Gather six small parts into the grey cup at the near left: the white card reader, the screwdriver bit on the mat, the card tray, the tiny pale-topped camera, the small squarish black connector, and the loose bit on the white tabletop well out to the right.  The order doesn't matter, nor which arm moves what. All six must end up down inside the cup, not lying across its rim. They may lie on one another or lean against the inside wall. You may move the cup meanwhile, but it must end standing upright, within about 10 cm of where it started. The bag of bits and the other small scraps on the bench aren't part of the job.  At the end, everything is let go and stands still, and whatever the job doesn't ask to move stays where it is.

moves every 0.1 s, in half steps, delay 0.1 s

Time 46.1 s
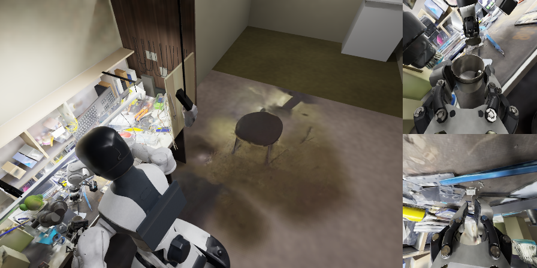C549 R308824395468593480544495410012e391771456 L328811361446509584574552542059e404773248

R499504498
hold
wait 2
R501508494503498493500
R498516489505498489500
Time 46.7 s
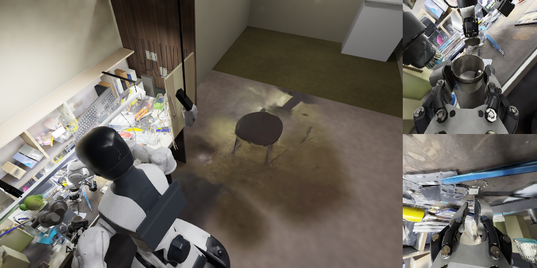C549 R307825395469592478545494411012e391773455 L328811361446509584574552542059e404773248

R497512492506500491500
R501510497506500491500
R500510500504500492500
R500510500
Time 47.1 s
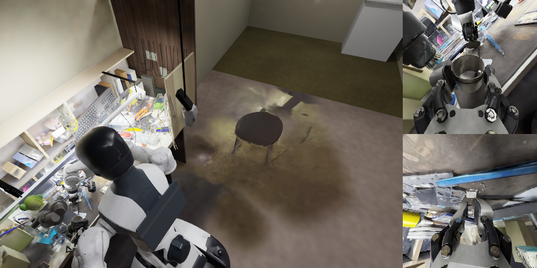C549 R307828394475595481545494411012e389772451 L328811361446509584574552542059e404773248

R500508500
R501506502
R501506502503500501495
R501506502503500501495
